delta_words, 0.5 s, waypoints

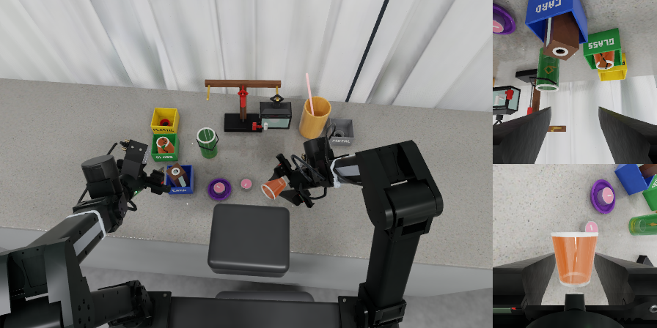R 87 837 350, -59 79 15, -53 -53 66, 48. L -241 735 358, 24 64 73, -95 0 31, 49. Camera 920, 0 89 45, 100 0 0

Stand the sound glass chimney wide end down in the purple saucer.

R left 48 up 12 away 8 tipaway 26 ccw 25 tipleft 5 close 10 L right 0 tipaway 0 open 1
